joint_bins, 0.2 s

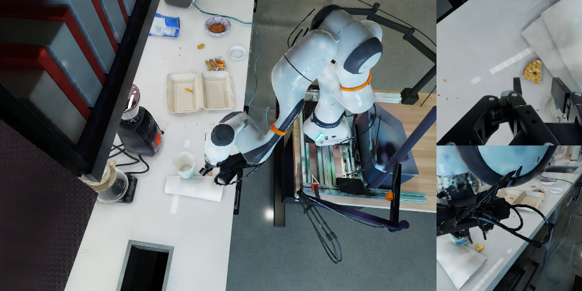R joints 37 12 -3 -125 -14 140 78, 488 303 60, 14 -10 -98, 56 83 0, 40. Camera 407 732 1114, 5 -45 -89, -100 -9 -1

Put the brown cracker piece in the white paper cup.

128 131 127 127 128 133 125 117
